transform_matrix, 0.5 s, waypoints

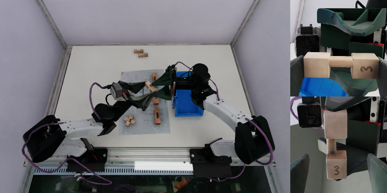R 212 -26 308, 2 100 0, -29 0 -96, 58. L 214 -2 312, 53 -69 50, -85 -47 26, 64. Camera -173 1 948, 48 2 -88, 1 -100 -2
right matrix: 0.955 -0.295 0.015 0.212 -0.016 0.001 1.000 -0.026 -0.295 -0.956 -0.004 0.308; gripper: 0.058
left matrix: -0.055 -0.846 0.531 0.214 0.556 -0.468 -0.687 -0.002 0.829 0.257 0.496 0.312; gripper: 0.064

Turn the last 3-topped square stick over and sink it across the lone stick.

right matrix: 0.973 -0.201 0.109 0.247 -0.117 -0.025 0.993 -0.095 -0.197 -0.979 -0.047 0.293
left matrix: -0.057 -0.841 0.538 0.201 0.550 -0.477 -0.686 0.023 0.833 0.256 0.489 0.311; gripper: 0.024
